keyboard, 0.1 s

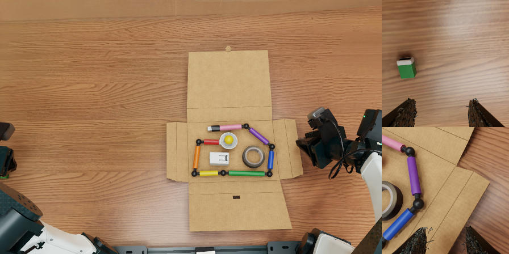R 290 806 270, -46 75 47, 80 13 58, 28. L -480 797 201, 2 100 5, 99 -1 -12, 38. Camera 895, -1 93 36, 100 1 0

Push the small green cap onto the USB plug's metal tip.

R> a6 f4 s2 i2 q2 x1 L> a15 w1 q2
